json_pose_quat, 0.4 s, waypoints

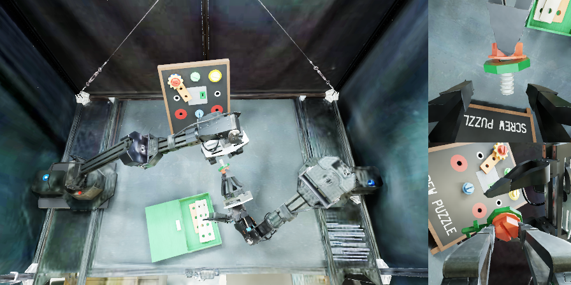R -15 -64 182, 89 40 23, -8 -35 93, 23. L 35 -50 182, 1 12 -99, -42 90 11, 58. Camera -286 -20 962, 44 -1 -90, -1 -100 0
{"right": {"position": [-0.015, -0.064, 0.182], "rotation": [0.327, 0.407, 0.469, 0.712], "gripper": 0.023}, "left": {"position": [0.035, -0.050, 0.182], "rotation": [0.017, -0.213, 0.975, 0.060], "gripper": 0.058}}

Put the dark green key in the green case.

{"right": {"position": [-0.037, -0.033, 0.182], "rotation": [0.331, 0.405, 0.470, 0.711], "gripper": 0.000}, "left": {"position": [0.041, -0.047, 0.182], "rotation": [0.025, -0.224, 0.972, 0.067]}}
